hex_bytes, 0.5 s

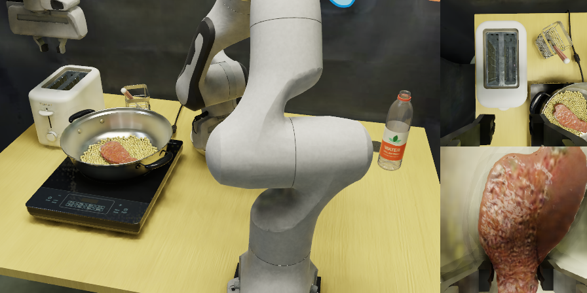R 13 726 1096, 16 96 -22, 63 7 77, 42. L -436 453 1160, 0 100 0, 97 0 -24, 35. Camera 745, 0 55 84, 100 0 0

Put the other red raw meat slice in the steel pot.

7F37CA7788008008009758008008008008008008AA
